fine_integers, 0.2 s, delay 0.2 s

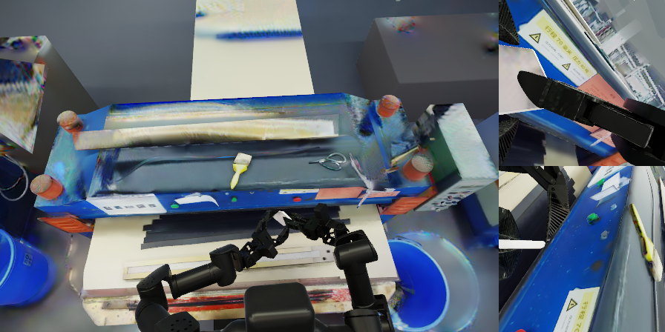R 437 -106 273, 48 71 -52, 70 -66 -26, 4. L 446 -103 259, 69 -71 -17, -66 -50 -56, 82. Camera 78 48 1450, 46 -1 -89, -5 -100 -1
43669,-10555,27295,-21940,-7684,-10424,397,44567,-10273,25901,17700,-14903,19318,8154

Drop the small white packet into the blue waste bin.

43444,-11600,27745,-22039,-7677,-10507,0,44385,-9794,26060,17718,-14922,19301,8836
